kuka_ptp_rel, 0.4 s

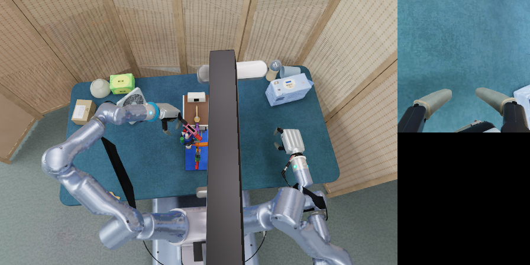R joints -37 -102 73 -113 16 -10 217, 332 -347 185, 36 33 -87, 93 -5 36, 29, tips 3 73 131, 5 125 138, -7 87 84, -25 86 81, -44 91 80. L joints -66 -45 -40 -89 40 -34 11, 368 102 286, -54 -11 -83, 67 -66 -35, 37, tips -1 64 137, 1 124 144, 11 83 87, 29 84 82, 48 90 80. Camera -38 22 1253, 37 -2 -93, -8 -100 -1

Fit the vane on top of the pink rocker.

R: GRIP(29.0)
L: PTP_REL {A1 6.68, A2 12.65, A3 8.03, A4 -22.61, A5 8.43, A6 21.59, A7 -3.36}
L: GRIP(43.7)
